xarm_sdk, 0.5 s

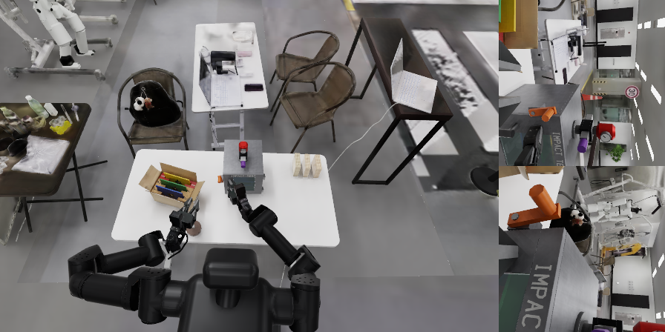R 590 68 167, 85 48 -21, 49 -87 0, 0. L 439 221 229, 96 -24 -11, -24 -97 0, 27. Camera -106 -48 1380, 56 2 -83, 6 -100 2
right.set_servo_cartesian([590.3, 67.8, 166.9, 179.8, -77.9, 29.8])
right.set_gripper_position(0)
left.set_servo_cartesian([439.1, 220.8, 228.5, -179.2, -83.7, -14.8])
left.set_gripper_position(212)

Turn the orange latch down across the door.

right.set_servo_cartesian([549.3, 33.5, 177.4, 180.4, -78.6, 28.5])
right.set_gripper_position(4)
left.set_servo_cartesian([475.7, 183.4, 223.8, -126.1, -74.6, -65.6])
left.set_gripper_position(216)
